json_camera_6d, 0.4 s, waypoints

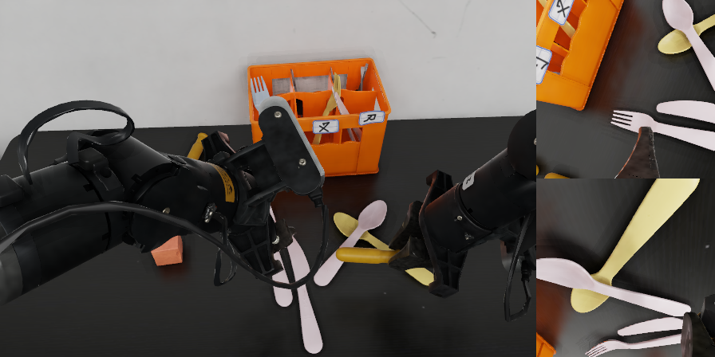R 158 90 549, -38 50 78, -18 78 -59, 18. L 4 31 495, 42 13 90, 38 87 -31, 56. Camera 557, -4 -66 -75
{"right": {"position": [0.158, 0.090, 0.549], "rotation": [0.907, 0.368, 0.205, -0.184, 0.784, -0.593], "gripper": 0.018}, "left": {"position": [0.004, 0.031, 0.495], "rotation": [0.825, -0.471, -0.312, 0.382, 0.872, -0.307], "gripper": 0.056}}

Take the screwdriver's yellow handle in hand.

{"right": {"position": [0.107, 0.029, 0.544], "rotation": [0.887, -0.103, 0.450, 0.260, 0.917, -0.301], "gripper": 0.000}, "left": {"position": [0.004, 0.031, 0.495], "rotation": [0.825, -0.472, -0.312, 0.383, 0.872, -0.306], "gripper": 0.056}}
